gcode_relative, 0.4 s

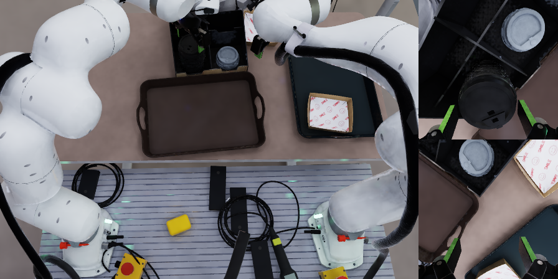R 493 -175 168, 0 0 -100, 71 -70 0, 87. L 550 65 124, 0 0 -100, -70 -71 0, 87. Camera -174 29 1066, 37 -1 -93, -2 -100 1

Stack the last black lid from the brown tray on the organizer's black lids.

T1 G91 G1 X0.0 Y0.0 Z0.0 A0.0 B0.0 C0.0 S87.6
T2 G91 G1 X-12.3 Y10.9 Z52.7 A0.0 B0.0 C0.0 S87.6
